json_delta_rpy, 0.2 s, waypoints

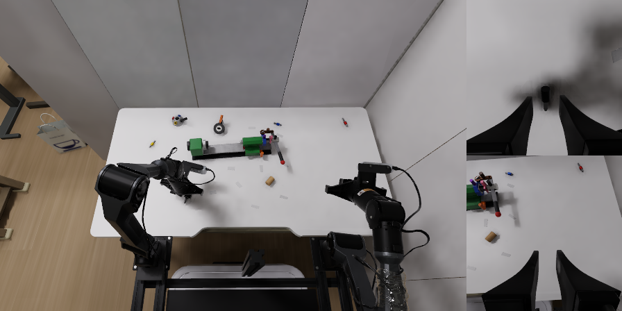R 170 -315 256, 63 -1 -77, -5 -100 -2, 20. L 208 214 31, -6 -5 -100, -28 -96 7, 30. Camera -126 32 1012, 46 0 -89, 0 -100 0

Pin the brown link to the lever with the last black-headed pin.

{"right": {"position": {"x": 0.3, "y": -0.1, "z": -0.7}, "rotation": {"roll": 0.0, "pitch": -0.2, "yaw": 0.1}, "grip": 0.19}, "left": {"position": {"x": -2.0, "y": 0.0, "z": -14.0}, "rotation": {"roll": -0.1, "pitch": -0.7, "yaw": -0.7}, "grip": 0.27}}
